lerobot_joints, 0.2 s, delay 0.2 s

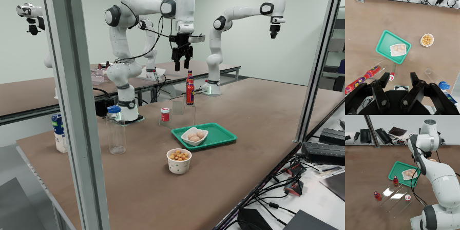R joints 3 -11 1 -109 1 94 -2, 478 42 415, -6 1 -100, 13 -99 -2, 64. Camera 1285 -834 614, -66 66 -36, 71 71 1
{"j1.pos": 3.2, "j2.pos": -11.4, "j3.pos": 1.4, "j4.pos": -108.7, "j5.pos": 0.8, "j6.pos": 93.9, "j7.pos": -2.4, "grip.pos": 100}

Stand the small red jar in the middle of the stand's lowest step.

{"j1.pos": 9.3, "j2.pos": -31.3, "j3.pos": 4.3, "j4.pos": -138.6, "j5.pos": 1.4, "j6.pos": 103.5, "j7.pos": -11.4, "grip.pos": 100}
